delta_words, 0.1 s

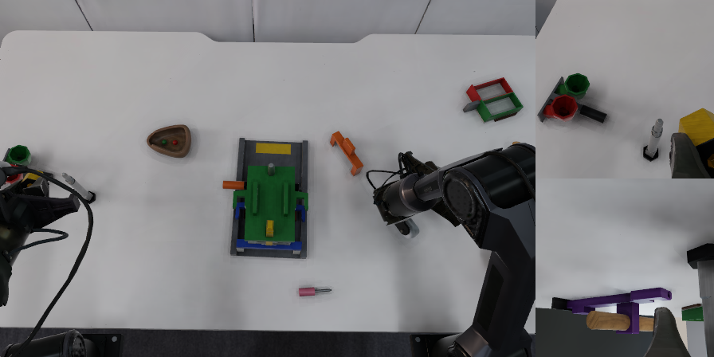R 361 813 327, 69 60 40, -51 2 86, 39. L -353 604 237, -15 60 78, 98 -1 20, 25. Camera 858, 0 92 38, 100 0 0

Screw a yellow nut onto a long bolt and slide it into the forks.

R left 1 away 3 tipaway 1 close 1 L right 0 tipaway 0 close 25
